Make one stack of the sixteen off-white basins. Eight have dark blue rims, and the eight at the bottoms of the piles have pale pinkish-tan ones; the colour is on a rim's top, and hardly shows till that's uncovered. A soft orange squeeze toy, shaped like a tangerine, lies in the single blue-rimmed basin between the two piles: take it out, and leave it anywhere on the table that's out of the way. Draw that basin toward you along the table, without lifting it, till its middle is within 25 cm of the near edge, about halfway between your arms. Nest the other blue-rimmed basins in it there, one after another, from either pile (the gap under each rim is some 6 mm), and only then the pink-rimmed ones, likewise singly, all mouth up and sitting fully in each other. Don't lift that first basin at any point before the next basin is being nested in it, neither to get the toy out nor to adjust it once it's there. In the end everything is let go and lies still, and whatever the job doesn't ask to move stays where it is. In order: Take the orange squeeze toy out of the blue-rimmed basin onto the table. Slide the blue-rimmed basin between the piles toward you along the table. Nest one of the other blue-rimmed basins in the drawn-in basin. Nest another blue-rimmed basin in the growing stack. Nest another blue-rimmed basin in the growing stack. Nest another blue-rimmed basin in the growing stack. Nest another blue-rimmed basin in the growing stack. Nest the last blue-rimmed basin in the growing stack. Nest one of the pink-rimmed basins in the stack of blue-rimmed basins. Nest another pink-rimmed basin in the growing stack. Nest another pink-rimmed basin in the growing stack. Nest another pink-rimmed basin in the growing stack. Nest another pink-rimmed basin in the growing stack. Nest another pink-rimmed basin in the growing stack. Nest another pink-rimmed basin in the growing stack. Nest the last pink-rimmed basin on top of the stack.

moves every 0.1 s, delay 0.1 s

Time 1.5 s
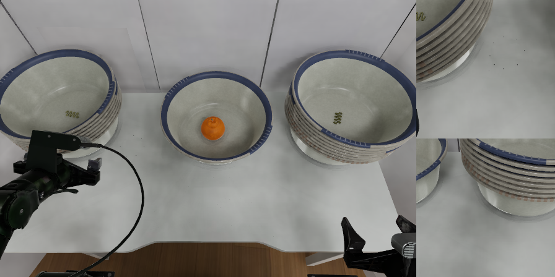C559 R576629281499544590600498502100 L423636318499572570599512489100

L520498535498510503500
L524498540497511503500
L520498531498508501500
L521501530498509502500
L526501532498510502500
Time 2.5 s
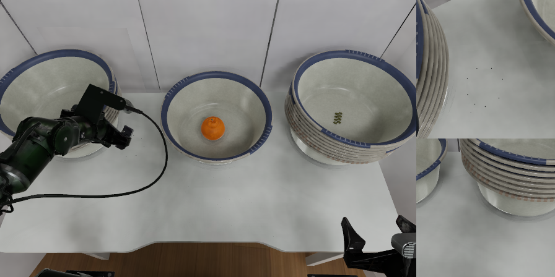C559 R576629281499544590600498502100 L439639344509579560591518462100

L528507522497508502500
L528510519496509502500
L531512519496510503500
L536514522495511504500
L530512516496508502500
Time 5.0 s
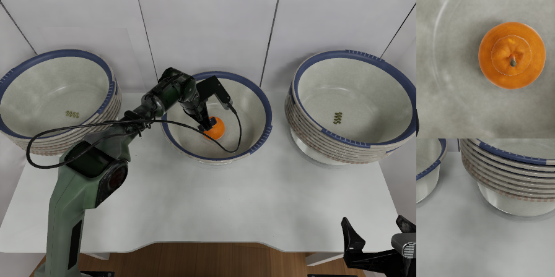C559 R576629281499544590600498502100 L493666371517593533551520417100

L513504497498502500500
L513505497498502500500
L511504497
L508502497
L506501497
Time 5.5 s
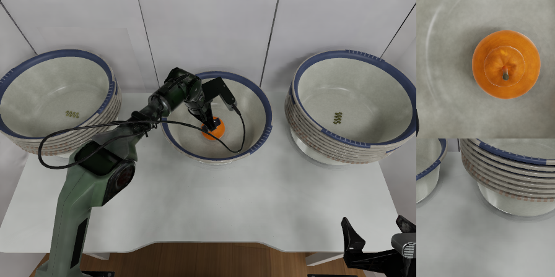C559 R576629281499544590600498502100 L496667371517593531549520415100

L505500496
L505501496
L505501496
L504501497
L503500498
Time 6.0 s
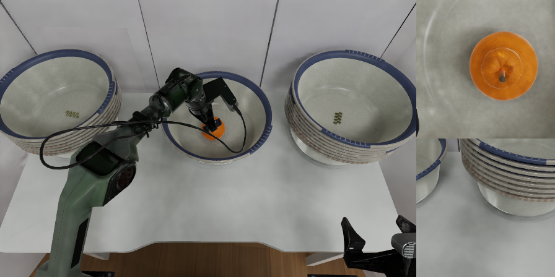C559 R576629281499544590600498502100 L497668371517594531549519415100

hold
hold
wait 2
L505514505498501501500
L509527509497501502500
L508527508497501502500
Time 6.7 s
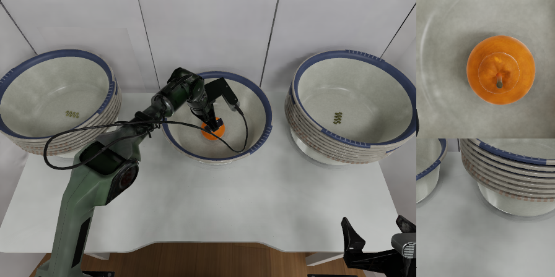C559 R576629281499544590600498502100 L499669372517594530549518415100

L508532506496501502500
L509534508496502502500
L509528508497502502500
L506529505498502501500
L503527502
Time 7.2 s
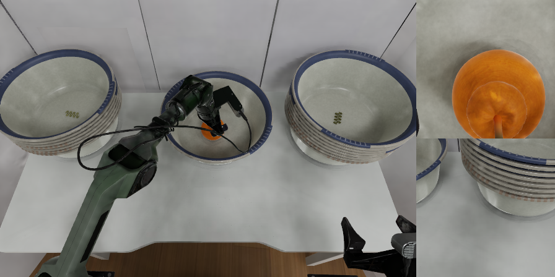C559 R576629281499544590600498502100 L502685375515596524547514413100

L502523503499501500500
L502515504
L501513503
L500511503
L500510504
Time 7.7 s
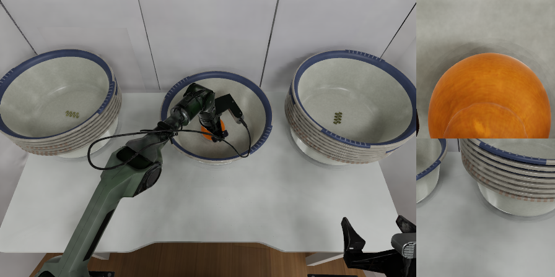C559 R576629281499544590600498502100 L503692375515596522547513412100

L500511503
L499512503
L499511503
L499511503
L499510503
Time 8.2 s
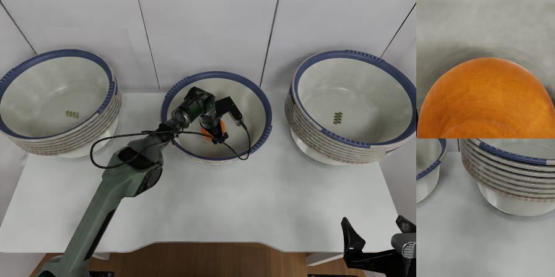C559 R576629281499544590600498502100 L503696375515596522547513413100

L499507502
L499504502
L498502502
L499501502
L499501502
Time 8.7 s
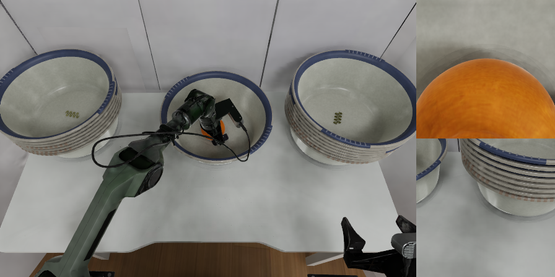C559 R576629281499544590600498502100 L503698375515596522547513412100

L499500503
L499500503
L498500502
L498500501
hold
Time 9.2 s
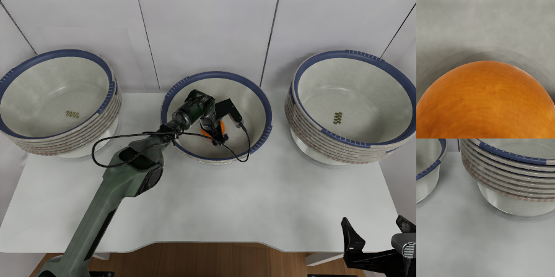C559 R576629281499544590600498502100 L503698375515596523546513412100

hold
hold
L500500500500500500464
L500500500500500500464
L500500500500500500479
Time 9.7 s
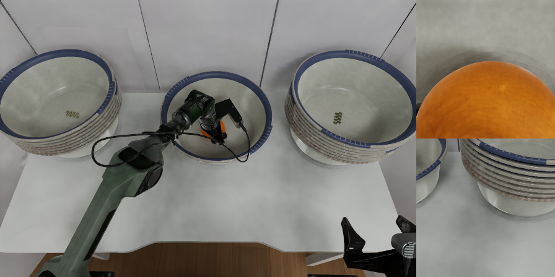C559 R576629281499544590600498502100 L503698375515596523546514412080

L500500500500500500491
L500499500500500500492
L500499500500500500492
L499487500
L499476499
L498456497501500500490
L498437497503500499490
L495425494506500496490
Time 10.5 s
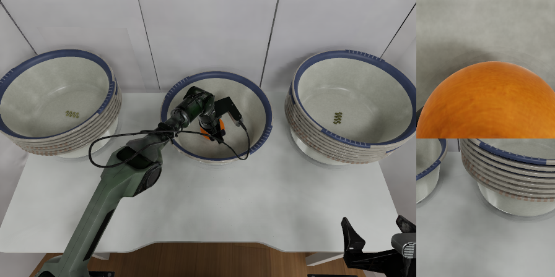C559 R576629281499544590600498502100 L502692374515597522546513412073

L492422490509500495490
L490425486510500494490
L491429486511500493490
L495452492508500495490
L499474498505500497490
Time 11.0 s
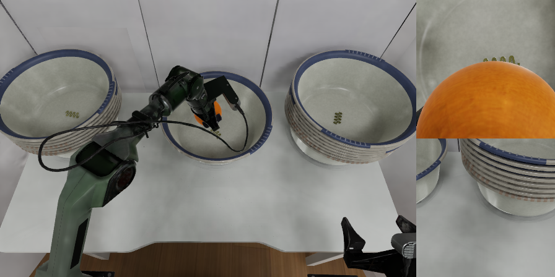C559 R576629281499544590600498502100 L499660369521592532548519414073

L501491501
L502497500
L502496501
L502495502
L502496502
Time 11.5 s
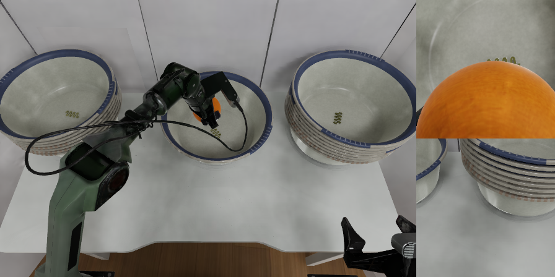C559 R576629281499544590600498502100 L498660369522592533548519414073

L502496501
L502496501
L501497500
L501497500
L501498500
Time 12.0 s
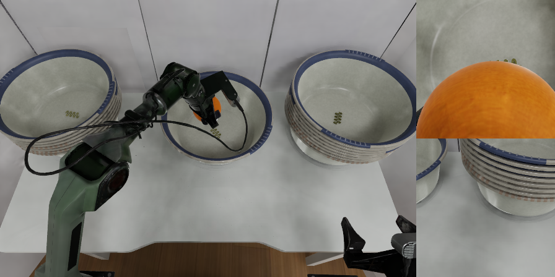C559 R576629281499544590600498502100 L499659369522592534548520414073

hold
hold
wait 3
R499501508499498496460 L485499496500497500490
R497502516497495493460 L471499491501496500490
R497502518497495492460 L468501491500495500490
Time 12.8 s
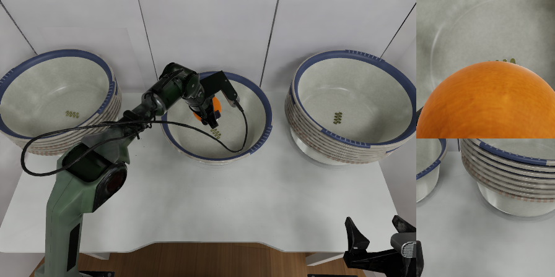C559 R576629282499545589600496503075 L498658368523591534548520415073

R496503521497494491460 L463503491500494500490
R495503524497492490460 L460504489500494501490
R494503526496491489466 L457504485500493501490
R495502520497493492482 L468503490500495500490
R496502519498493491500 L468503489500494500490
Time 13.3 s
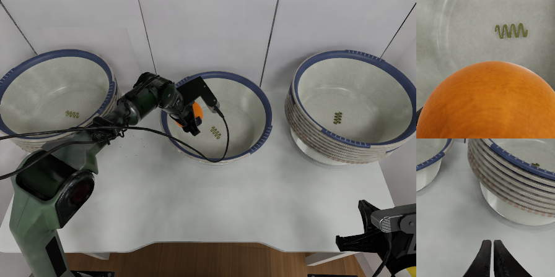C559 R574630290496550587598485513001 L484657362520591537554521418073

R495503521498492491500 L465504485500494500490
R494504525497491489500 L459505481500493500490
R496503519498493491500 L469504487499495500490
R496502519498493491500 L469504486499495501490
R494502521498492490500 L466504482500494501490
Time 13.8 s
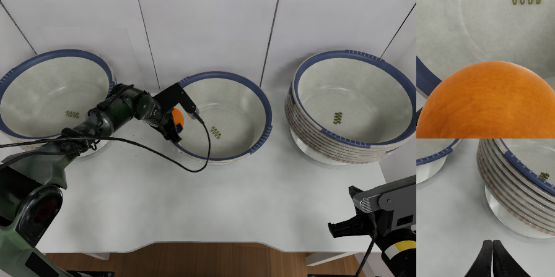C559 R572631297493554584594475523000 L471656356518590539560522423073

R493502525498490488500 L462505476500494501490
R495498519500492491500 L471505483499495500490
R493496520500491492500 L471505483499494500490
R491496522499491492500 L469505479499494500490
R489497525499489491500 L464505473499493500490
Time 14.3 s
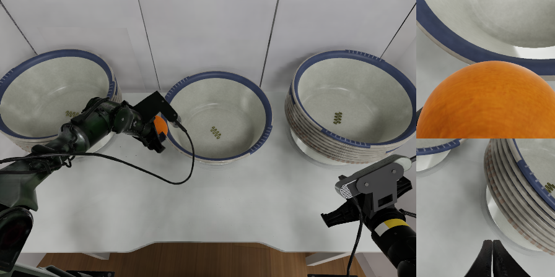C559 R569633305491559580586464537000 L458656347515590542566522428073

R493497519500492493500 L473505480499495501490
R492497518500492493500 L473506480499494501490
R490498520500491492500 L469507479499493501490
R489498524499490491500 L464508474499491500490
R491498519500492493500 L471508481499493501490
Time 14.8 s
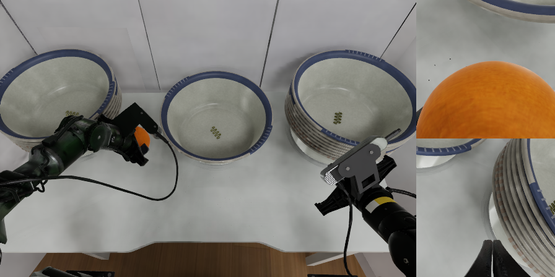C559 R566634311488563577577457547000 L448655338512589543571523434073

R490498519500492492500 L471509482499492501490
R488499520500491492500 L467510482498490501490
R486499523500489491500 L461512479498488500490
R491498518501492492500 L470510483498491500490
R489499517500491492500 L470512484498491501490
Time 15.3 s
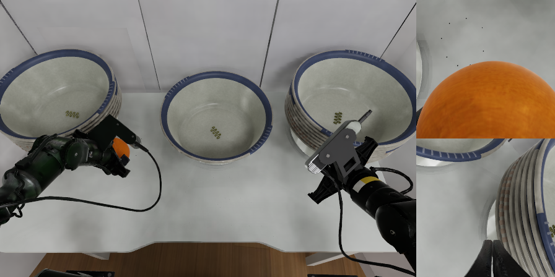C559 R561635319485566573564450558000 L433657330505589545580523445073

R487500519499491492500 L467513483497489500490
R486500522499489490500 L462516481497486500490
R490500516500491493500 L472513485497490500490
R489501516500491492500 L473514486497488500490
R486501518500489491500 L468515485497486500490
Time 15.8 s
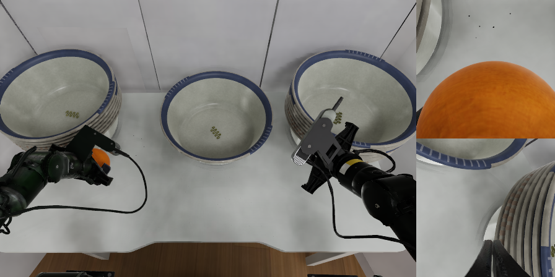C559 R557637325484571569551446567000 L422660325498590544587523457073

R483502521500489491500 L463518483497484499490
R482503521499487490500 L461519480497483499490
R481504521499486490500 L461520479496484500490
R483503520499487490500 L466519480496485499490
R481505518498487490500 L468519478497484499490
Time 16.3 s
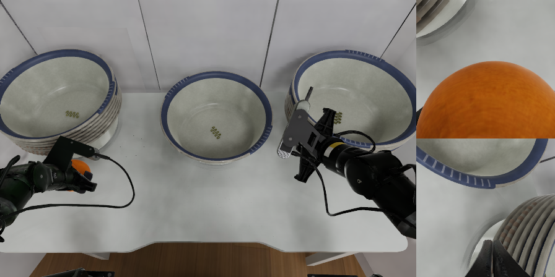C559 R550639332482574565534443575000 L407665319489591541594523475073

R479507517497487490500 L468521475496483498490
R481508515497487490500 L471520476496484498490
R481509514497486490500 L472520473496483498490
R481509514497485489500 L472522471496482497490
R481508512497487490500 L475522471496483497490
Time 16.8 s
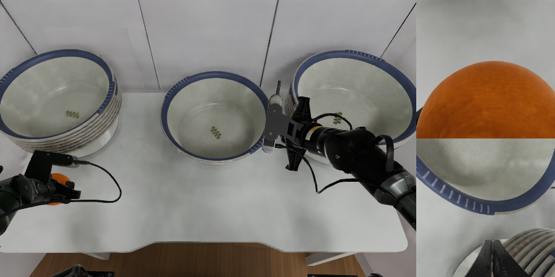C559 R543641339480578559512442581000 L394670310480591536597523497073

R480509512497486490500 L479527471496485497490
R479510513497485489500 L481532472496485497490
R482510511497486490500 L485531475496487496490
R479511511497485490500 L490537480496490496490
R476512512496483489500 L494542484496493496490
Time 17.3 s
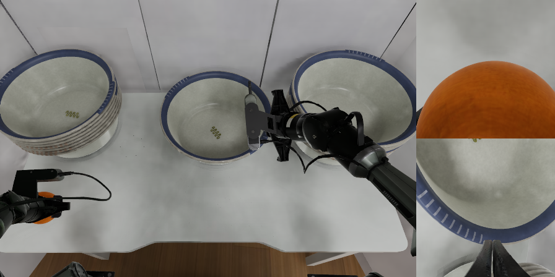C559 R534645344479583552489445583000 L385679301475593529596521516073

R481510509497487491500 L498535488497495497490
R480511508497486490500 L500536491497497497490
R478512509497484489500 L502541493497498497490
R482510507497486491500 L503535493497498497490
R480512507497485490500 L503522493498498498490
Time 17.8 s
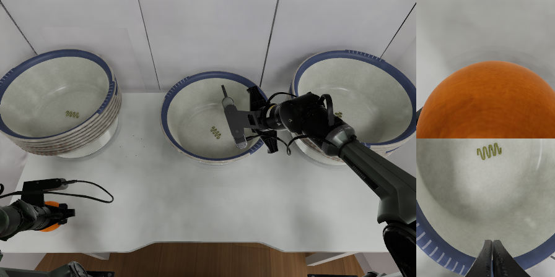C559 R524649349479587544464451580000 L383694299476594525596519521073

R476514507496483489500 L503511493
R471515508496480488500 L504508492498500498490
R470517508495478488500 L505508491497500497490
R472516506495479488500 L506508491497499497490
R475514505496482489500 L505508491497499497490
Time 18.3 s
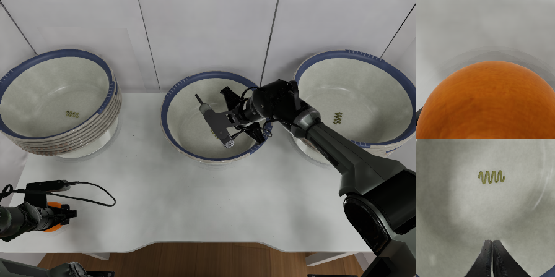C559 R514654353481592535441460571000 L383696299476593526596519520073

R479512502496485491500 L504506492497499498490
R488508500497490494500 L502503495
R491507500498492495500 L501502497
R492506500498493495500 L501501498
R491506500498493495500 L501501498
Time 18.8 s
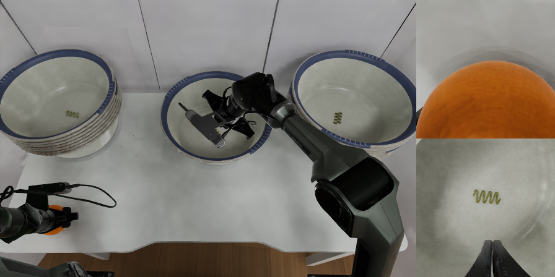C559 R507657355483594529427468561000 L384697297477594524596518520073

R492506499498493495500
R493506499498493495500
R493506500498493496500
R493506500498494496500
R495505499499495496500
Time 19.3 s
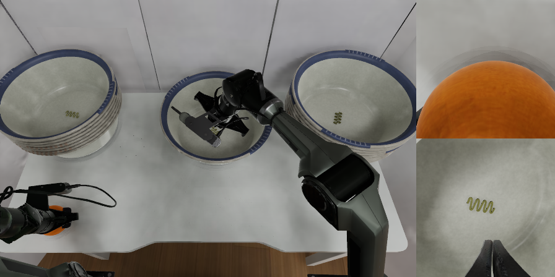C559 R503659356484595526421472555000 L384697297477594524596518520073

R498504498499497497500
R500503498499498498500
R501502498
R501502498
R501502499
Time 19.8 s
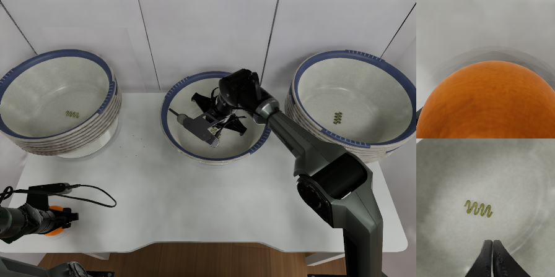C559 R502660355484596525419473553000 L384697297477595524596518520073

R501502499
hold
hold
hold
hold
L500500500500500500528
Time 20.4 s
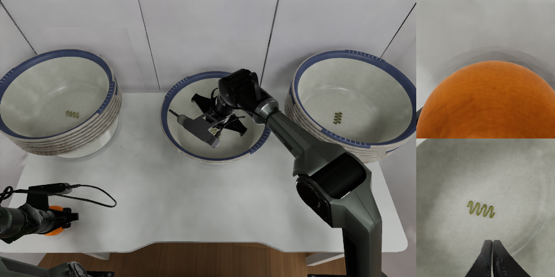C559 R502660355485596524419474552000 L384697297477595524596518520073

L500499500500500500528
R500515499498500498500 L500499501500500500518
R500530498497500497500 L500499501
R500532498497500497500 L500498501
R500537497496500496500 L500487501
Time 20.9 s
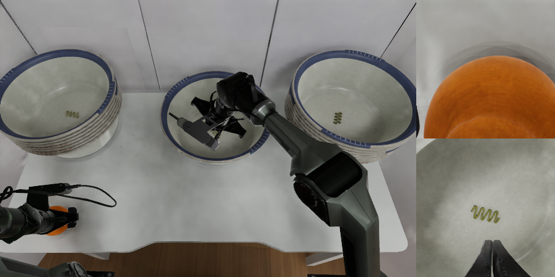C559 R502666354488597521418479553000 L385697297478595523596518520099

R499540497496500496500 L500476500
R499534497497501497500 L500475500
R499524491498500498500 L500469501
R498515485500499499500 L500463501500500501500
R497509485 L500464501
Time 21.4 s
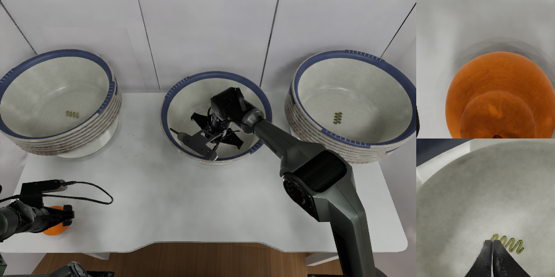C559 R502678351493599516416486552000 L385688296477595523596518521099

R496501483502498501500 L501462501501503503461
R496495483502498502500 L503459503502507505461
R496493483502498502500 L504459504503509506476
R496493480502497502500 L504458506504512508495
R496493476502497502500 L505457507505514510500
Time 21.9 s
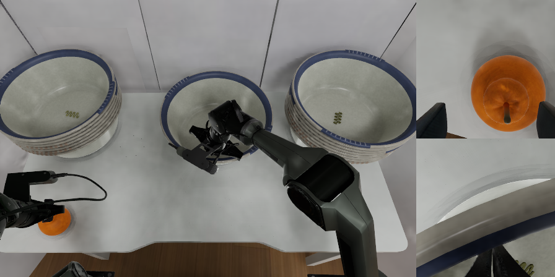C559 R502681343494599515414488549000 L385672297474593527596522517061

R496494480502497502500 L505464508505512509500
R495495474502496502500 L506464509506512510500
R495496468501495502500 L506461509506513511500
R496497471501495501500 L505465508505511510500
R496497467500494501500 L505463509506512511500
